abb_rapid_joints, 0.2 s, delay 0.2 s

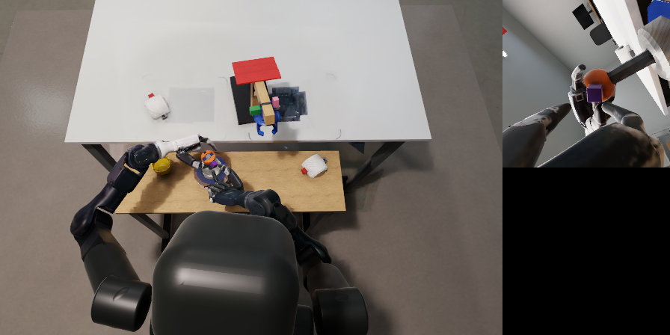R joints -24 -3 37 -19 136 -21 -68, 396 83 107, 82 55 13, -22 52 -83, 33, tips -1 87 169, 6 141 174, -6 102 117, -26 105 118, -44 107 116. L joints -37 41 -31 3 -11 11 -37, 436 107 104, -28 -81 -51, 94 -33 1, 53, tips -6 70 182, -5 143 187, 9 98 122, 27 101 123, 45 104 119. Camera 12 -37 1085, 37 1 -93, 4 -100 0
T_ROB_R: MoveAbsJ [-24.4,-2.8,36.9,-18.8,135.8,-21.4,-67.6], vmax, fine, tool0;
T_ROB_R: g_MoveTo 32.9;
T_ROB_R: Set_thumb [-1.5,87.1,168.9];
T_ROB_R: Set_index [5.9,140.9,174.0];
T_ROB_R: Set_middle [-6.4,102.4,117.5];
T_ROB_R: Set_ring [-26.0,104.9,117.8];
T_ROB_R: Set_little [-44.1,107.3,116.1];
T_ROB_L: MoveAbsJ [-37.2,41.0,-31.0,3.4,-11.0,11.3,-37.3], vmax, fine, tool0;
T_ROB_L: g_MoveTo 52.8;
T_ROB_L: Set_thumb [-6.3,70.2,181.6];
T_ROB_L: Set_index [-4.9,142.5,187.4];
T_ROB_L: Set_middle [9.4,98.2,121.7];
T_ROB_L: Set_ring [26.6,101.1,123.5];
T_ROB_L: Set_little [44.6,104.2,119.4];

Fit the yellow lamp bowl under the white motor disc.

T_ROB_R: MoveAbsJ [-23.2,-3.8,37.5,-21.9,134.7,-23.2,-69.4], vmax, fine, tool0;
T_ROB_R: g_MoveTo 40.4;
T_ROB_R: Set_thumb [-1.5,87.7,168.7];
T_ROB_R: Set_index [5.9,140.3,173.8];
T_ROB_R: Set_ring [-26.0,104.9,117.6];
T_ROB_R: Set_little [-44.1,107.3,116.0];
T_ROB_L: MoveAbsJ [-37.3,41.3,-32.0,3.6,-12.0,11.3,-36.7], vmax, fine, tool0;
T_ROB_L: g_MoveTo 59.9;
T_ROB_L: Set_thumb [-6.3,70.4,181.6];
T_ROB_L: Set_index [-4.9,142.4,187.4];
